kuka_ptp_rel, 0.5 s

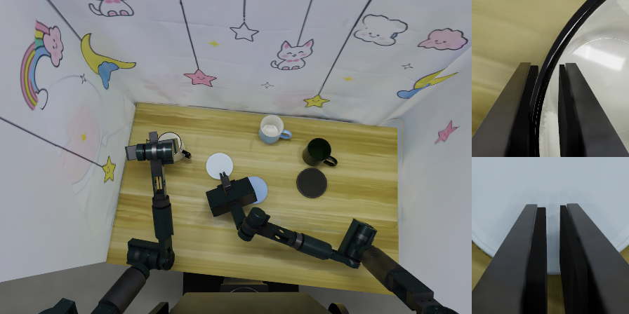R joints -67 97 25 -92 -18 75 49, 425 67 20, 70 25 -66, 34 -94 0, 5. L joints 52 109 86 84 -157 104 -7, 523 288 68, 31 6 -95, 17 -99 -1, 8. Camera 224 25 1170, 23 0 -97, -1 -100 0

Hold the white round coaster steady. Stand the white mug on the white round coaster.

R: PTP_REL {A1 -0.01, A2 0.07, A3 0.01, A4 0.04, A5 -0.02, A6 0.02, A7 -0.01}
R: GRIP(3.6)
L: PTP_REL {A1 -1.09, A2 2.28, A3 0.75, A4 0.55, A5 3.79, A6 2.27, A7 -6.08}
L: GRIP(0.0)
